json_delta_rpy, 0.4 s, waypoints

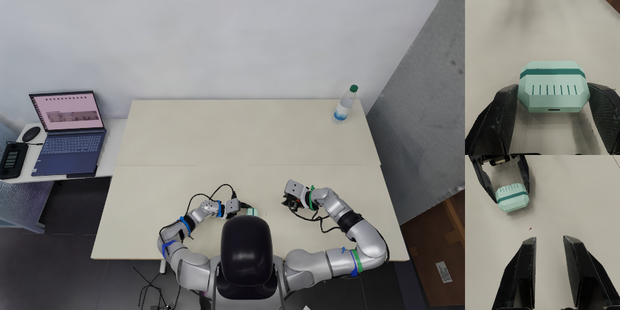R 260 -147 141, 25 62 -75, 93 -36 1, 20. L 245 -24 29, -4 -94 -33, -100 4 0, 53. Camera -98 26 1049, 52 1 -85, 0 -100 -2

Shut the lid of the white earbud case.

{"right": {"position": {"x": -1.8, "y": 0.0, "z": -1.4}, "rotation": {"roll": 0.2, "pitch": 0.2, "yaw": -0.1}, "grip": 0.22}, "left": {"position": {"x": 2.8, "y": 1.4, "z": -14.2}, "rotation": {"roll": 1.6, "pitch": -0.5, "yaw": 0.5}, "grip": 0.47}}
